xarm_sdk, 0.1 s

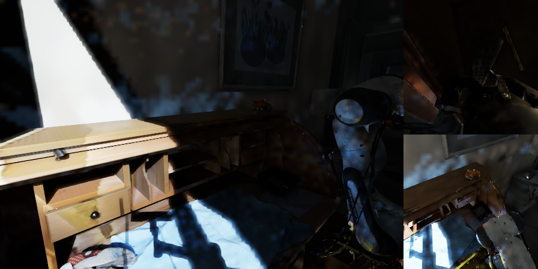R 252 -229 64, -10 -28 -96, 99 -7 -8, 52. Camera 170 671 722, 75 -63 -22, -65 -76 -1
arm.set_servo_cartesian([252.3, -229.2, 64.1, -175.3, 16.5, 87.1])
arm.set_gripper_position(500)

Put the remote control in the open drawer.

arm.set_servo_cartesian([274.8, -249.3, 49.9, -175.8, 19.0, 88.5])
arm.set_gripper_position(239)
